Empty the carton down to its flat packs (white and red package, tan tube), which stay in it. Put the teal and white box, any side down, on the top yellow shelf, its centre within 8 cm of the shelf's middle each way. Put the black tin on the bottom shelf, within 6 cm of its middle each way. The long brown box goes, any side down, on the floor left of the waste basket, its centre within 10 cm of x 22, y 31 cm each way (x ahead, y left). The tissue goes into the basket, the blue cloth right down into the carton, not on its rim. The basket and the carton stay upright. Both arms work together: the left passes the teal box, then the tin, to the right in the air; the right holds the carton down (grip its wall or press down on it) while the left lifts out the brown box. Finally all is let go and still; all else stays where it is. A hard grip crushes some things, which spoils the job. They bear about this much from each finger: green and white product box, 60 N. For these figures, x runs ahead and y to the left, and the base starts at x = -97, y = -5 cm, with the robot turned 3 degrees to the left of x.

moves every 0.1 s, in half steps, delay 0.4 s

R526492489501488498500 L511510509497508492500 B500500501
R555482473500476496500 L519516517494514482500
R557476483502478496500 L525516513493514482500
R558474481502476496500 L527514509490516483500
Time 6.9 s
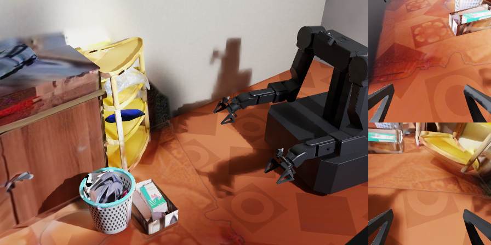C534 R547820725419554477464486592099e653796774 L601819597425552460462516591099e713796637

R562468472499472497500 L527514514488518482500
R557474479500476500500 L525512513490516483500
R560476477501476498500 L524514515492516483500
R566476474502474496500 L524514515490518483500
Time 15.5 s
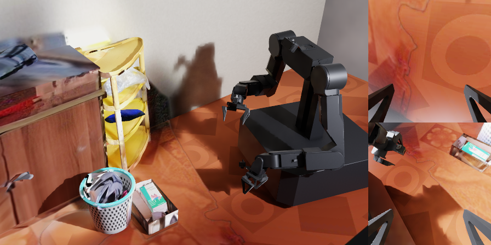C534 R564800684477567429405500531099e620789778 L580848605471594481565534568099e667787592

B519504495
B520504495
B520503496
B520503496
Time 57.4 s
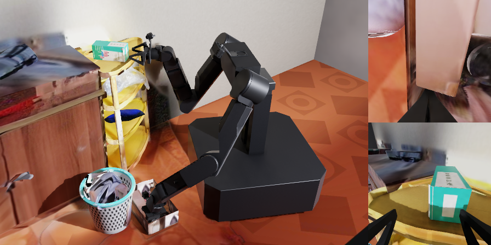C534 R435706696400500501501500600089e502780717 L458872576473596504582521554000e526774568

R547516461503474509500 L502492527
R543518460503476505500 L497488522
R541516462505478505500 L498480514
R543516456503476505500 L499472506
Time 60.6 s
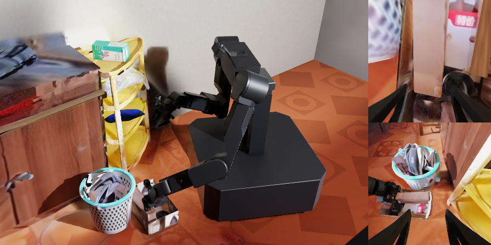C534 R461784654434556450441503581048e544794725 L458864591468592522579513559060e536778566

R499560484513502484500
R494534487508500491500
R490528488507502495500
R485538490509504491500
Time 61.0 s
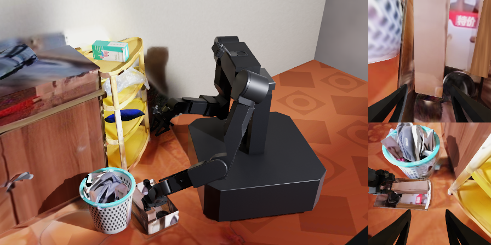C534 R461796653440567457444503583048e544795722 L458864591468592522579513559060e536778566

R487552482510502487500
R482522487507502495500
R478522488504500499500
R472532485504500503500e464494498
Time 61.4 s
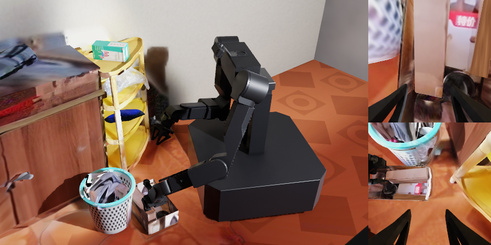C534 R462811652449578465447503585048e544795719 L458864591468592522579513559060e536778566

R472550485506502499500e460492498
R477526490
R471528493
R463534488499498508500
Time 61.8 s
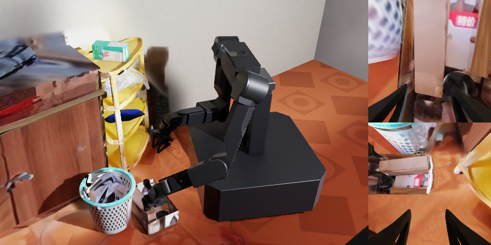C534 R462822651455584470449503586048e543795716 L458864591468592522579513559060e536778566

R466550486
R474526486
R472526483
R463532480497498508500e457490491
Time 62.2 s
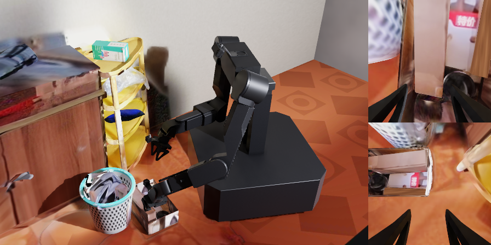C534 R460834649456586473449501586048e539795715 L458864591468592522579513559060e536778566

R464544482e449488490
R469528491
R471520493
R468512487497500506500
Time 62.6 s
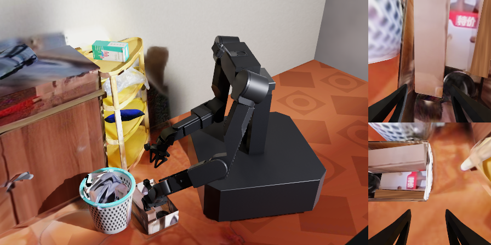C534 R458845647456586473449501586048e536794713 L458864591468592522579513559060e536778566

R468508485
R467502489
R467496489499500506500
R467492489499500506500
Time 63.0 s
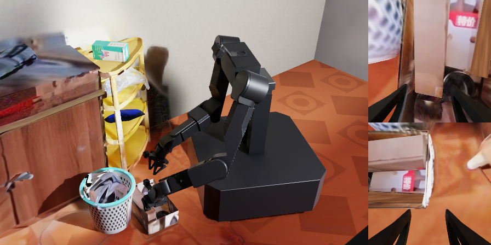C534 R457854647457586474449501586048e532793712 L458864591468592522579513559060e536778566

R467488489497500508500e465488501
R467488491497500508500e465488503
R464488496503496509500
R465492506501498506500
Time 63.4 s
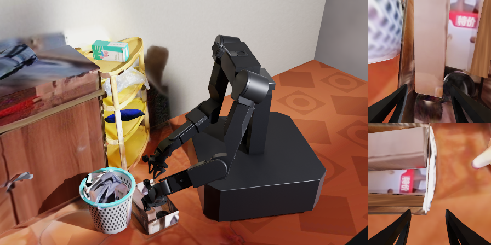C534 R456861645457587474449501586048e529793709 L458864591468592522579513559060e536778566

R465484503499500508500
R467478503499500508500
R467476501499500508500
R465474501499500508500
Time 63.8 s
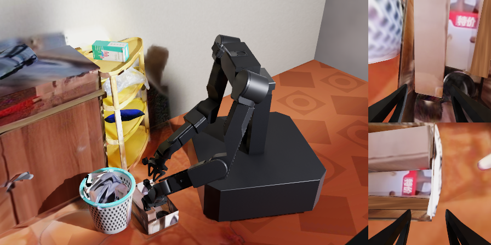C534 R456863643458586473448502586048e526792708 L458864591468592522579513559060e536778566

R465474501499500508500
R465472501499500508500
R474478500499500508500
R488488502
R493494503
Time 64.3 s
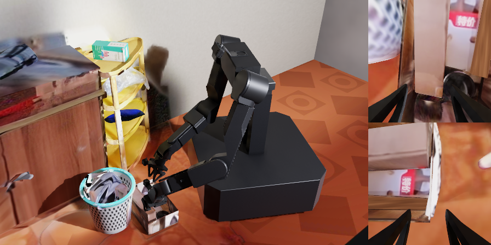C534 R455864644458586473448502586048e525792708 L458864591468592522579513559060e536778566

R493494505
R495494503
R496494501
R496496499
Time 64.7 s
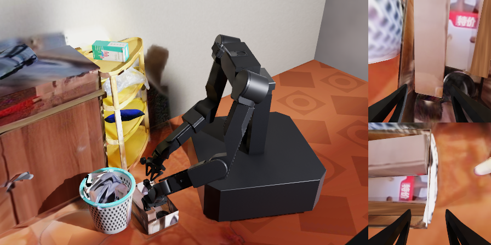C534 R452862643456585472448501586048e524791707 L458864591468592522579513559060e536778566

hold
hold
hold
hold
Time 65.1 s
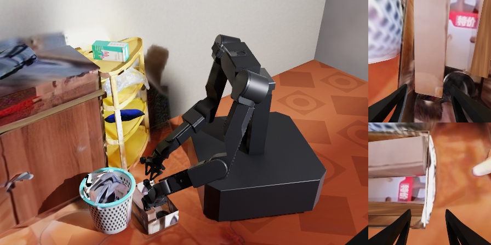C534 R452862643455585472448501586048e524791708 L458864591468592522579513559060e536778566

hold
R492518497 L494512509502496500500
R483530493 L489520517502492500500
R491534492503502494500 L496524515501494496500
R501528480499502494500 L503528507
R506526473497500495500 L503528492
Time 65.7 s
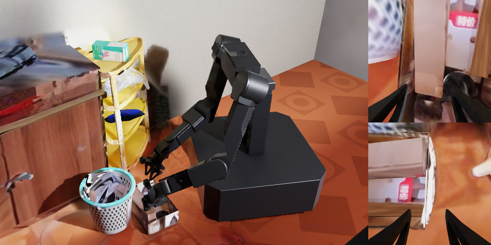C534 R451861643454584472448500586048e523791707 L457863591467592522579514560060e535778567

R503524480 L505528495
R502516486 L507522497
R506512485 L508520499
R505510481 L507520497
